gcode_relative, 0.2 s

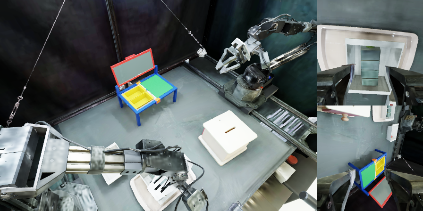R 55 -259 258, 14 72 -68, -2 69 73, 54. L -113 142 82, 14 2 -99, -11 99 0, 51. Camera -246 265 681, 53 -38 -76, -59 -81 0

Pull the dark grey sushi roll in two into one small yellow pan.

T1 G91 G1 X-1.7 Y2.9 Z-0.7 A0.2 B-0.2 C0.3 S54.1
T2 G91 G1 X0.0 Y0.0 Z0.0 A0.0 B0.0 C0.0 S51.9
